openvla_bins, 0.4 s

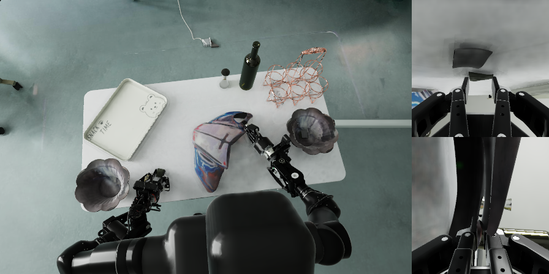R 178 -60 1175, -53 -72 45, -8 -48 -87, 10. L -208 162 1158, 15 -53 83, -98 -17 7, 38. Camera 1166, -1 -31 -95

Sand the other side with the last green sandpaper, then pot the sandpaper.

128 128 128 128 128 128 0 128 128 128 128 128 128 90
